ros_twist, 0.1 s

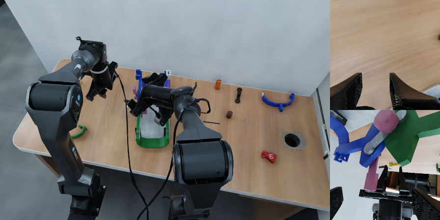R 312 70 164, 43 72 -55, -90 40 -18, 90. L 352 206 88, 12 6 -99, 96 -25 11, 37. Camera -178 -117 807, 56 11 -82, 20 -98 1

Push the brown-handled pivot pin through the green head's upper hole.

right_twist: {linear: {x: 0.000, y: 0.000, z: 0.000}, angular: {x: 0.00, y: 0.00, z: 0.00}}
right_gripper: {position: 0.091}
left_twist: {linear: {x: 0.086, y: 0.039, z: 0.008}, angular: {x: 0.53, y: -0.18, z: -0.46}}
left_gripper: {position: 0.037}
